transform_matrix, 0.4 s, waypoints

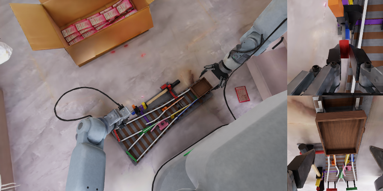R 244 -225 113, -2 51 -86, -100 -6 0, 83. L 328 176 92, 9 -48 -87, -100 -6 -7, 14. Camera 151 199 1089, 21 -14 -97, -55 -84 0
right matrix: 0.050 -0.998 -0.025 0.244 -0.860 -0.056 0.507 -0.225 -0.508 -0.004 -0.862 0.113; gripper: 0.083
left matrix: 0.020 -0.996 0.092 0.328 -0.872 -0.062 -0.485 0.176 0.489 -0.071 -0.870 0.092; gripper: 0.014

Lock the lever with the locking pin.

right matrix: 0.050 -0.998 -0.025 0.244 -0.860 -0.056 0.507 -0.226 -0.508 -0.004 -0.862 0.113; gripper: 0.084
left matrix: 0.016 -0.996 0.093 0.330 -0.870 -0.060 -0.489 0.172 0.492 -0.074 -0.867 0.094; gripper: 0.000
